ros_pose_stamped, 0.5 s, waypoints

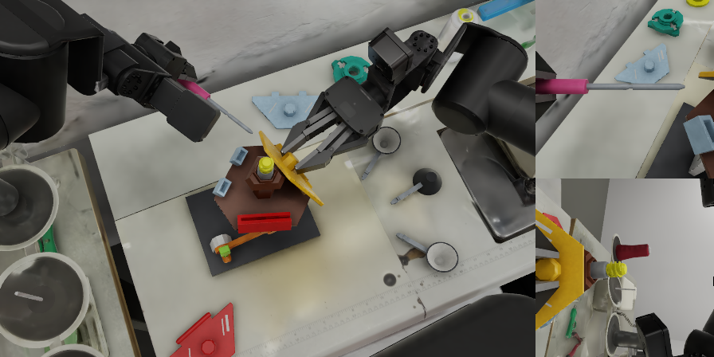R 365 -90 200, -25 95 -18, 97 26 3, 22. L 553 13 176, 28 -40 -88, -39 79 -48, 14. Camera 148 47 799, 32 -14 -94, -39 -92 0
right_pose: {position: {x: 0.3648, y: -0.0901, z: 0.2000}, orientation: {x: -0.460, y: -0.615, z: -0.399, w: 0.501}}
right_gripper: {position: 0.0219}
left_pose: {position: {x: 0.5533, y: 0.0128, z: 0.1759}, orientation: {x: -0.229, y: 0.941, z: -0.233, w: 0.091}}
left_gripper: {position: 0.0140}

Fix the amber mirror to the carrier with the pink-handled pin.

right_pose: {position: {x: 0.3815, y: -0.0841, z: 0.2010}, orientation: {x: -0.392, y: -0.665, z: -0.342, w: 0.536}}
right_gripper: {position: 0.0000}
left_pose: {position: {x: 0.5479, y: 0.0099, z: 0.1748}, orientation: {x: -0.230, y: 0.941, z: -0.233, w: 0.090}}
left_gripper: {position: 0.0000}
